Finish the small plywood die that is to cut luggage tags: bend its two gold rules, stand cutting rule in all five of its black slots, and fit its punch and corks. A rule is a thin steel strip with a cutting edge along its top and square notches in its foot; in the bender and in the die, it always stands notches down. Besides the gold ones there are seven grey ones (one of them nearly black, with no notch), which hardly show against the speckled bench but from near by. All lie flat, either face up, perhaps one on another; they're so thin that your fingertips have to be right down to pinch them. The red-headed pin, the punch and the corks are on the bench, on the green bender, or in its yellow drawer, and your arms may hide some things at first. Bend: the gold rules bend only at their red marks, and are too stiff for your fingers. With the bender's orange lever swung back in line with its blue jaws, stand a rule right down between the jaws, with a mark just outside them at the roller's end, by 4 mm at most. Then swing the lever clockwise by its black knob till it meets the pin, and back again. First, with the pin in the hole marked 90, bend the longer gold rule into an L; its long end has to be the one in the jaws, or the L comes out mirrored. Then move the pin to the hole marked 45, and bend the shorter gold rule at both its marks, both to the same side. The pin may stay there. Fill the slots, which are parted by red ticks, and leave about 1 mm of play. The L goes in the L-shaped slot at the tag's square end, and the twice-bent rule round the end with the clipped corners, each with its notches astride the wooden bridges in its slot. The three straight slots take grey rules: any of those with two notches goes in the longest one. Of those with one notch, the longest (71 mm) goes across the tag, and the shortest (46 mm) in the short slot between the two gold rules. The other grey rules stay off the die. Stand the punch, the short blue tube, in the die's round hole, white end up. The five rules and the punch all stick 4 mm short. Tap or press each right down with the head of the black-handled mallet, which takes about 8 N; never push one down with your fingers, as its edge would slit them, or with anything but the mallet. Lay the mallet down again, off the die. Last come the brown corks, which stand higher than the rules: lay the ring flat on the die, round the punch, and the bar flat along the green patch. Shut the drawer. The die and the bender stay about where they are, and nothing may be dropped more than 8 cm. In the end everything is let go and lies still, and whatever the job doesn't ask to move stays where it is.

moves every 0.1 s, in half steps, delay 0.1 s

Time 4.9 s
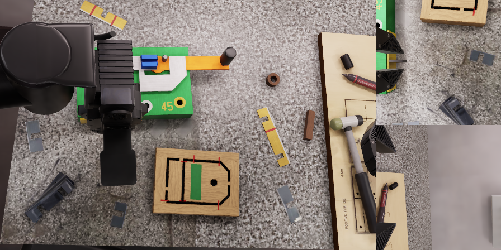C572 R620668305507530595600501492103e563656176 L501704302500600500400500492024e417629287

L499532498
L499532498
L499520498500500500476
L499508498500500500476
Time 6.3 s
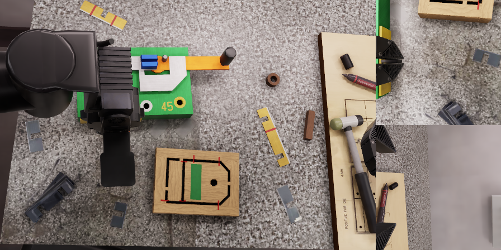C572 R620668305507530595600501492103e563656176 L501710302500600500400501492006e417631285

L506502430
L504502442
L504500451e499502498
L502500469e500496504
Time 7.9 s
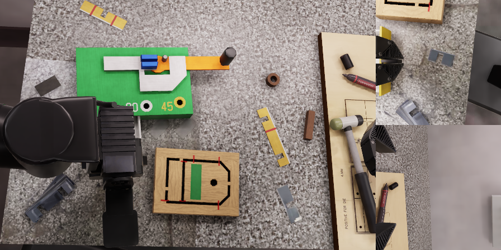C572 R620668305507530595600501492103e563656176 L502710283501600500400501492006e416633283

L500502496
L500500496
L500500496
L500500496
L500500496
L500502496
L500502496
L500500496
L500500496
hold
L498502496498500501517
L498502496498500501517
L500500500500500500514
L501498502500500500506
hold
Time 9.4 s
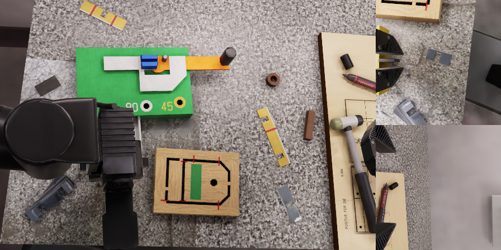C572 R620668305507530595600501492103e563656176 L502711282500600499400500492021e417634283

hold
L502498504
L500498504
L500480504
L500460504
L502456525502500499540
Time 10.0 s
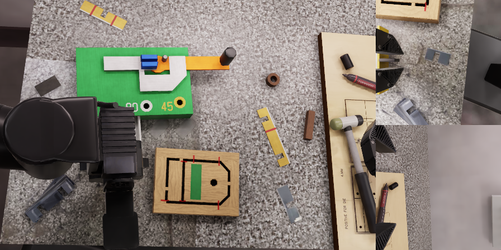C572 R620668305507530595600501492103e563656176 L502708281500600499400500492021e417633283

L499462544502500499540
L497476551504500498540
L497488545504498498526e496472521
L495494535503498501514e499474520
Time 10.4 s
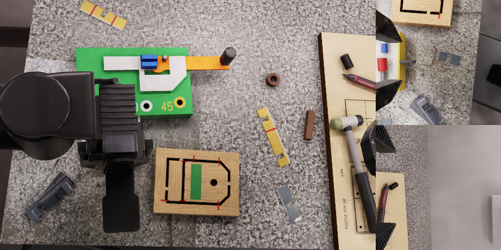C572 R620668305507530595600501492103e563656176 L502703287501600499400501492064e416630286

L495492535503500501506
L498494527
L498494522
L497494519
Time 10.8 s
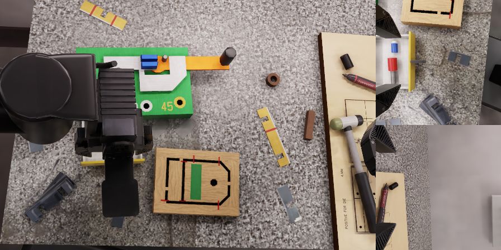C572 R620668305507530595600501492103e563656176 L502702292500600499400500492074e416626288

L497496519
L498496520e501482513
L499496518e502482514
L497496514
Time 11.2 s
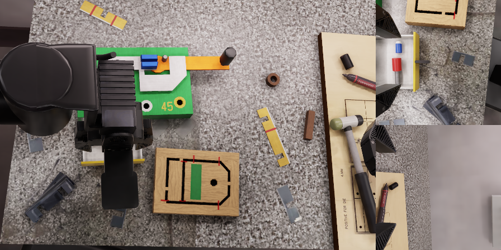C572 R620668305507530595600501492103e563656176 L501702294501600499400501492074e416625289

L499498507
L500498504
L500498504
L500498504
L499498503
L499498503
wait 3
R473506498497490497460 L472488501
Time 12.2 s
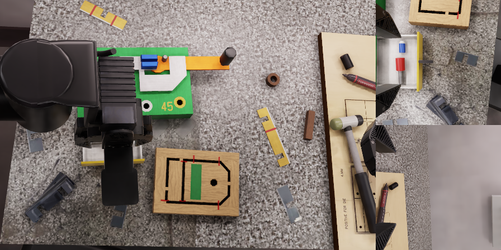C572 R620668305507530595600501492103e564656176 L501701295501600499400501492074e415623290

R449512497492480492460 L444478499
R438516497492476490460e546476455 L430474503
R438516495492476490460e554472454 L429474501
R436522492489476489466 L428474499
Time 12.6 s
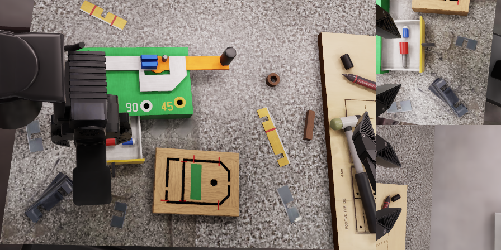C572 R611670305497534594600497505061e568654172 L491697295501600499400501492074e406618287

R435518494490476491476 L428474499
R434516497490476491488 L429474501
R436516496490476491500e541480485 L429474501
R435516494492476490500e540480488 L429474501
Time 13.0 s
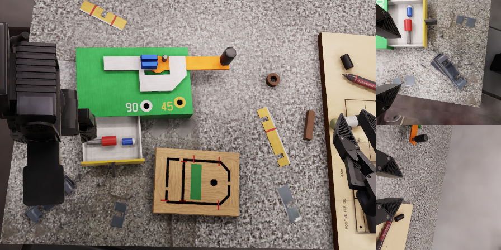C572 R598674304484541590597491521033e575650167 L477692294501600499400501492074e394609281

R437518494491476489500 L428474499
R433516495490476491500 L426474500
R436514496490476491500 L427474502
R432512498492474490500 L456484503
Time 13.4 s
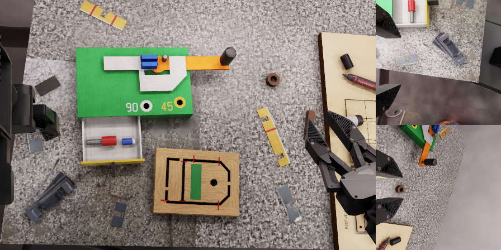C572 R586677303473548583592487538033e583647166 L463687294501600499400501493074e384600273

R428514497491472489500 L484492504
R441512498492478492500
R439512499492476492500
R432514498491474489500
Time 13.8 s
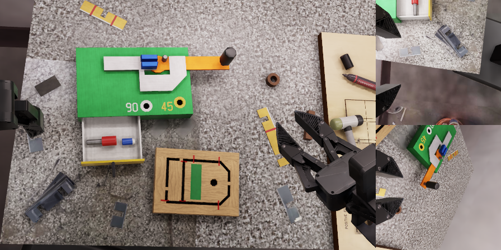C572 R573680302462555574583484554033e589645169 L460686294500600500400500492074e382596270

R441510498494478490500
R438508497492476492500
R431514496490472491500
R440508501494476492500
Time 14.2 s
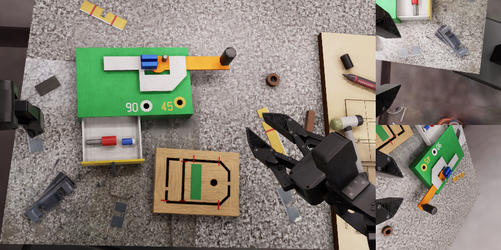C572 R560684301454563563571483568033e595644176 L460685294501600500400501492074e382596270

R440510501494478490500
R434514497491474489500
R439508499494476492500
R444510499494478492500
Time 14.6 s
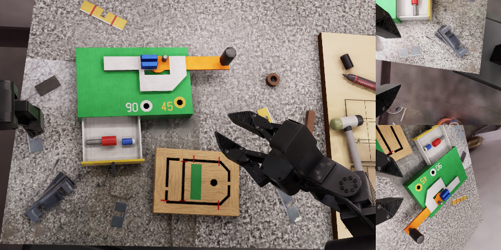C572 R548686300449569551558483580033e599644186 L460685294501600500400501492074e382596270

R436516496489474489500
R442510500492478492500
R441508503494478492500
R432514498492474490500
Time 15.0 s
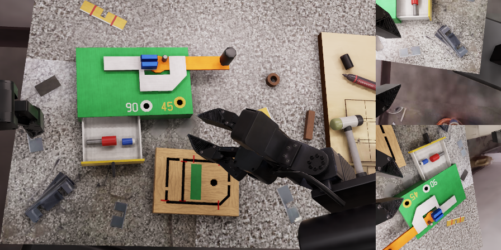C572 R536689300447575538543485589033e600645197 L460685294501600500400501492074e382596270

R438508502492476492500
R441508503492478492500
R435514501492474490500
R439510499494476492500
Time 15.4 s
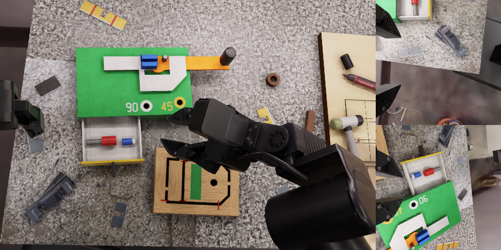C572 R524692299446581524526489596033e598645211 L460685294501600500400501492074e382596270

R442510500494478490500
R435514499491476489500
R439510499492478492500
R449510502495480493500
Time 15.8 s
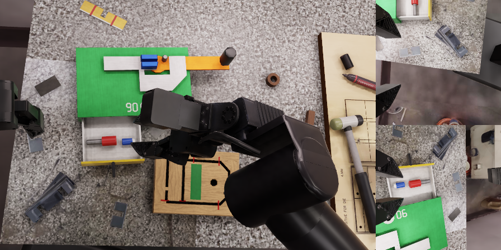C572 R511695298449585510510494599033e592645224 L460685294501600500400501492074e382596270

R455512501495482493500
R457508500495484493500
R466506501496486495500
R475504502498490496500
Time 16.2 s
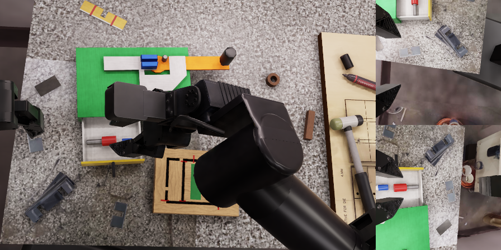C572 R502697297452588500497498600033e587644233 L460685294501600500400501492074e382596270

R487510501
R493514499499498498500
R497516499
R496514500
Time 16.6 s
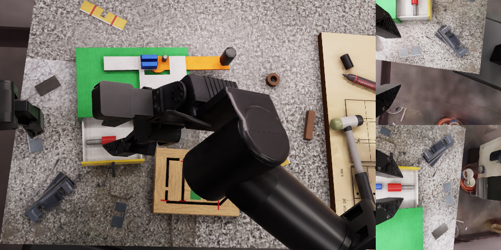C572 R500699297453588498494499600033e584643236 L460685294501600500400501492074e382596270

R496514500
R496516500500498500500
R496514500
R497510499
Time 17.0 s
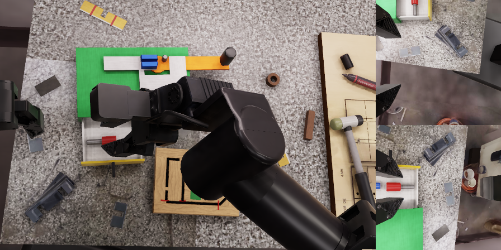C572 R500702298453588498493499600033e584644236 L460685294501600500400501492074e382596270

R497504497
hold
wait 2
R499510498
R499518498497498499500
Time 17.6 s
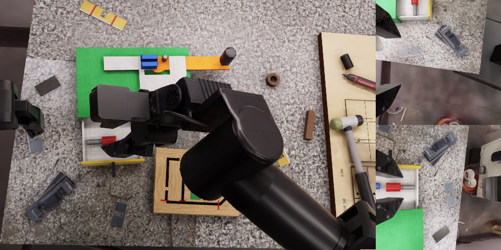C572 R499703297453588498493499600033e583644235 L460685294501600500400501492074e382596270

R501522497
R500512500
R501508502
R500512500
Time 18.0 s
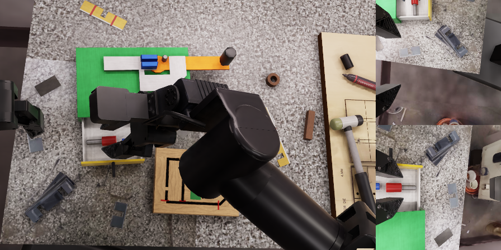C572 R500706297454589497492500600033e583644235 L460685294501600500400501492074e382596270

R501516497
R501516497
R501512497
R499506498500500500474
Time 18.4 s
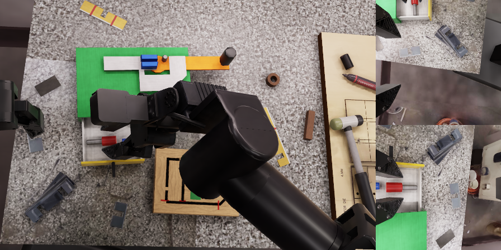C572 R500709297454589497492500600033e583645235 L460685294501600500400501492074e382596270

R499502498500500500474
R500500500500500500482e504494505
R500500500500500500491
R504500500500500500491
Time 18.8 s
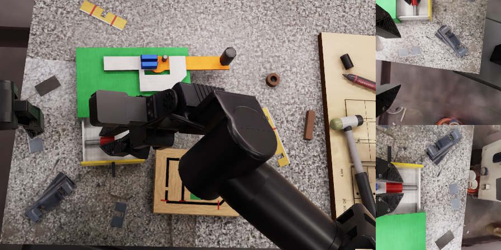C572 R499709297454588496492500600017e583645235 L460685294501600500400501492074e382596270

R504500500500500500491
R503500501
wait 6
R503474501
R503448501
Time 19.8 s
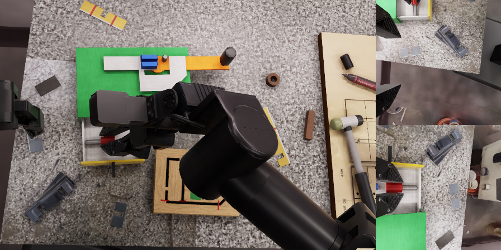C572 R499708297454589496492500600017e583644236 L460685294501600500400501492074e382596270

R504452509510490494490
R510472513520482485490
R512488508522476480490
R512490508522474480490
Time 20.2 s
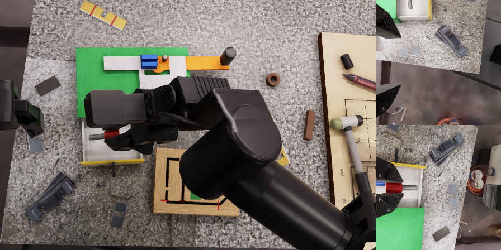C572 R501701299460592500484493598017e585641239 L460685294501600500400501492074e382596270

R512492508524474479490
R513492510524474479490
R511492506524472479490
R513492510524474479490
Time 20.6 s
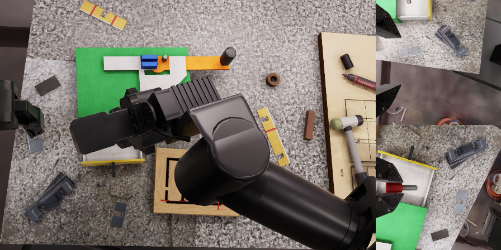C572 R503700301473596510465480591017e588636243 L460685294501600500400501492074e382596270

R512492508522474480490
R512492508522474480490
R514492507523474477490
R512492508523474477490
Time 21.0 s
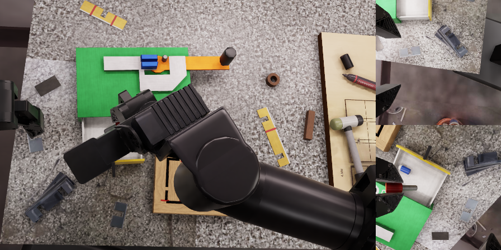C572 R506698303484596523445472579017e589631247 L460685294501600500400501492074e382596270

R510492509524474479490
R509492507524474479490
R513494505522474480490
R514494507522474480490
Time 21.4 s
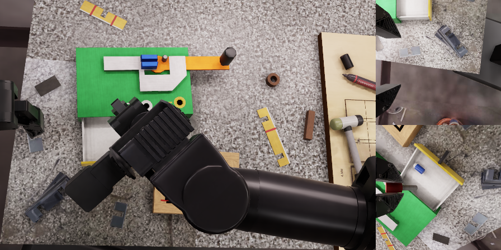C572 R508696305493592538428469562017e591627250 L460685294501600500400501492074e382596270

R513492510524474479490
R511492506521474478490
R511492506521474478490
R512492508524474479490
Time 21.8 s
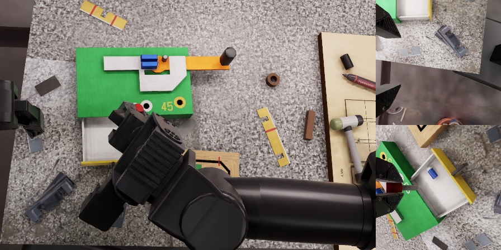C572 R511695307498585552414472542017e592623252 L460685294501600500400501492074e382596270

R512494508522474480490
R514496507522476480490
R513492510524476479490
R511494506521474478490
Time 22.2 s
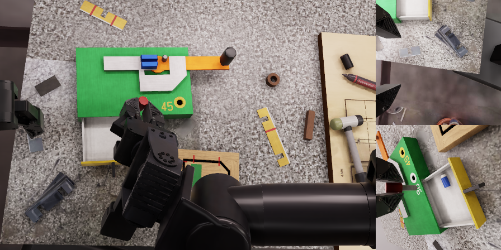C572 R513693310499575566404480521017e594619253 L460685294501600500400501492074e382596270

R512494508521474478490
R512492508524476479490
R513498505522478480490e511494495
R513502505518478482490
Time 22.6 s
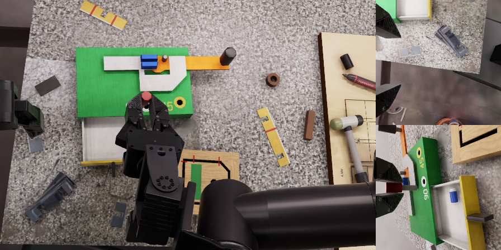C572 R515691312496563578400493501017e595616254 L460685294501600500400501492074e382596270

R510510504511488489490
R507516501503496497490
R500518500
R499516498501498497490
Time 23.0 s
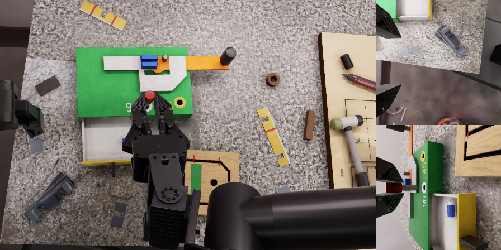C572 R517693313494558581400500493017e596616253 L460685294501600500400501492074e382596270

R499516498
R497514497
R497508497
R495502498
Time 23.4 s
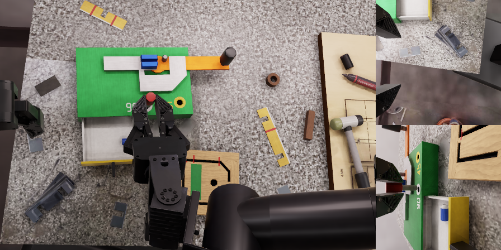C572 R517695313495557582400501493017e595618253 L460685294501600500400501492074e382596270

R495502498
R495502498
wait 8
R500502500
R500502500
R500504500
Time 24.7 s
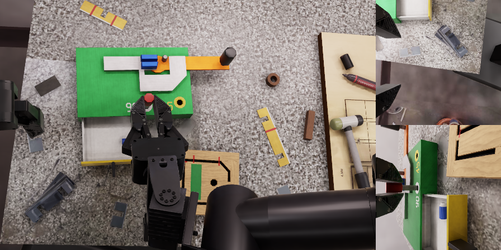C572 R517696312494557582400501492017e595618253 L460685294501600500400501492074e382596270

hold
R500504500
R500506500
R500504500
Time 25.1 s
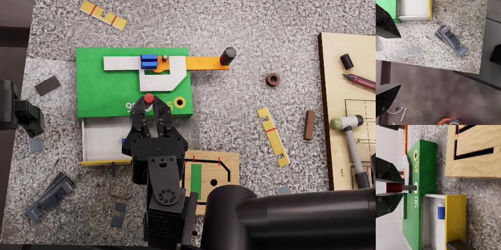C572 R517696313494557582400501492017e595618253 L460685294501600500400501492074e382596270

hold
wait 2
R500506500
R500512500
R500516500
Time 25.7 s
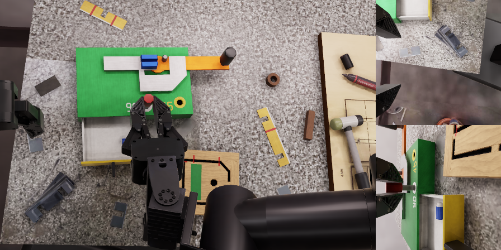C572 R516697313494557582400501492017e595619253 L460685294501600500400501492074e382596270

R500516500
R500510500
hold
R500500500500500500516
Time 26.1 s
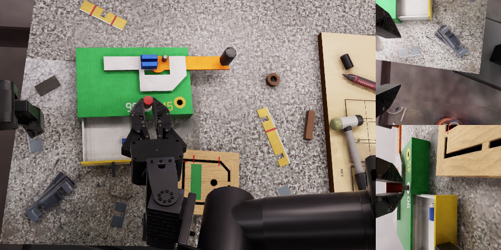C572 R517700313494557582400501493017e594620253 L460685294501600500400501492074e382596270

R500500500500500500516
R500500500500500500513
R500500500500500500505
hold
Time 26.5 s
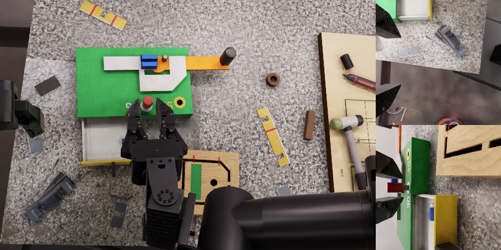C572 R517700313494557582400501493031e594620253 L460685294501600500400501492074e382596270

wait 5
R500482500
R500466500
R529450501488498498500
R558446500477494497500
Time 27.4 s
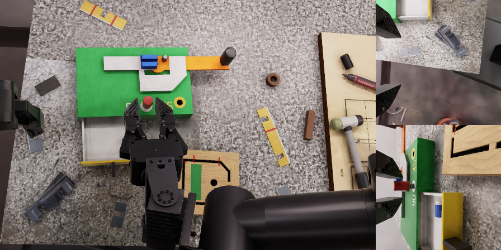C572 R517697311494560580400501492031e596616253 L460685294501600500400501492074e382596270

R579434508475492493500
R586432508473492492500
R583442511474492494500e559406465
R580456515475494493500e544424465
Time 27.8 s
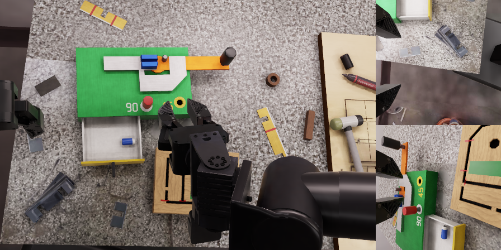C572 R531688309492577564401502485031e608598250 L460685294501600500400501492074e382596270

R557472511485496495500
R557478513485496495500
R570492502474494494500
R561486512482496494500
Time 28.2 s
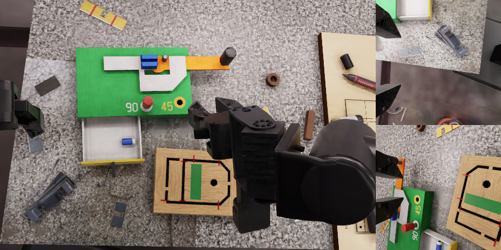C572 R542685308491587549402502479031e614586246 L460685294501600500400501492074e382596270

R561490512484496493500
R569502500475494493500
R560498508482498494500
R555506508482496494500
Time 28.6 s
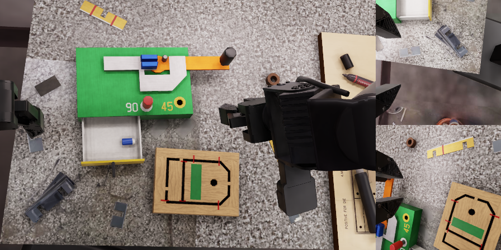C572 R555684309493594534403502474031e613579246 L460685294501600500400501492074e382596270

R561522496475492493500
R554516504482496492500
R545526505484498493500e482514520
R548544500481496495500e478526526
